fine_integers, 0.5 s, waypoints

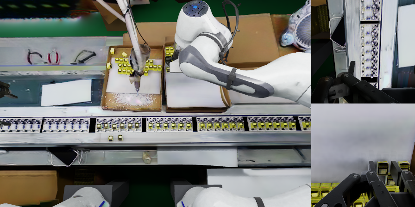R 579 -158 45, 0 0 -100, -2 100 0, 30. L 338 433 201, 0 0 -100, 100 0 0, 88. Camera 191 -54 762, 29 1 -96, 0 -100 -1
57874,-15771,4524,297,-31370,7,2977,33787,43263,20077,-22139,-22242,23,8822

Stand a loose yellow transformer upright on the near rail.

58274,-15370,2724,385,-31444,-57,2984,33821,43275,20056,-22098,-22238,90,8840
